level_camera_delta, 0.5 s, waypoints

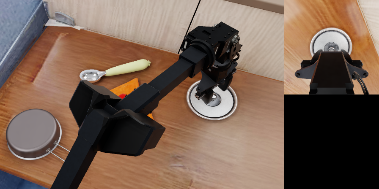R 146 581 422, 6 100 6, 78 -8 62, 40. Camera 614, 0 81 58, 100 0 0

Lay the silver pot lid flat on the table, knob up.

R501513501500500500499
